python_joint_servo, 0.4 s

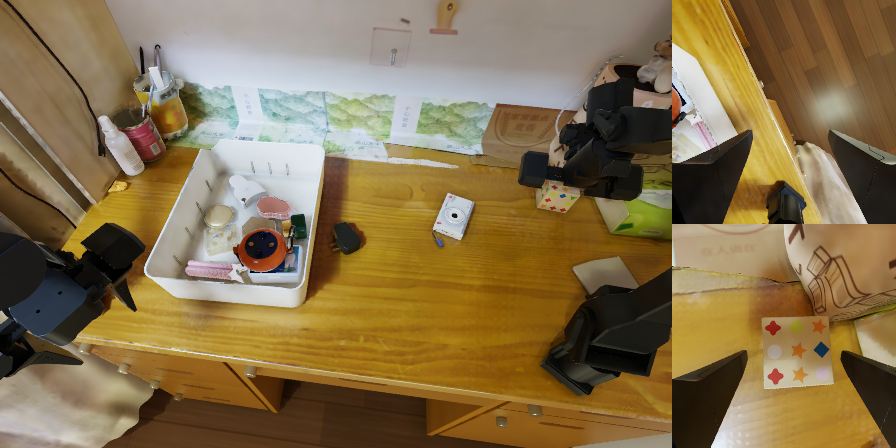R joints -56 89 46 -23 8 4, 334 -447 51, 42 -17 -89, -18 -98 10, 86. L joints -49 58 56 -72 0 0, -80 229 164, -11 -24 -97, -91 42 0, 70. Camera -186 -62 566, 59 8 -81, 13 -99 0
right.servo_j([-0.974, 1.546, 0.811, -0.394, 0.134, 0.063])
right.gripper.move(0.086)
left.servo_j([-0.847, 1.012, 0.969, -1.264, -0.009, -0.004])
left.gripper.move(0.070)

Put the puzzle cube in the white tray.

right.servo_j([-0.985, 1.621, 0.800, -0.305, 0.129, 0.054])
right.gripper.move(0.043)
